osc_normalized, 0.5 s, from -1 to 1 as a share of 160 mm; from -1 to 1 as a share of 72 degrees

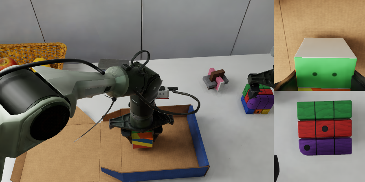R 376 -367 102, 22 -1 -98, -7 -100 -1, 99. L 279 9 51, -1 1 -100, 2 -100 -1, 54. Camera -85 41 652, 66 -3 -75, -5 -100 0

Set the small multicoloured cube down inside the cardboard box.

[0.000, 0.000, 0.000, 0.000, 0.000, 0.000, -1.00, -0.329, -0.439, 0.118, -0.011, -0.003, -0.006, 0.19]
